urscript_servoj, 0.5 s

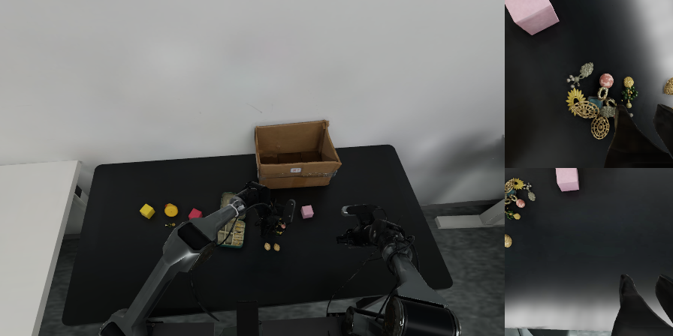R joints -15 74 -33 11 36 -26, 240 -340 150, 30 2 -96, 5 -100 0, 26. L joints -42 147 -119 -19 61 73, 334 -109 40, -11 -28 -96, -95 31 2, 29. Camera -80 -5 1050, 55 -4 -83, -5 -100 1
servoj([-0.2686, 1.2945, -0.5730, 0.1876, 0.6304, -0.4609]) # right
rq_move(188) # right
servoj([-0.7270, 2.5606, -2.0747, -0.3393, 1.0579, 1.2721]) # left
rq_move(182) # left

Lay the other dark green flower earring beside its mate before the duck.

rq_move(190) # right
servoj([-0.7313, 2.6601, -2.2126, -0.3783, 1.1338, 1.4163]) # left
rq_move(180) # left
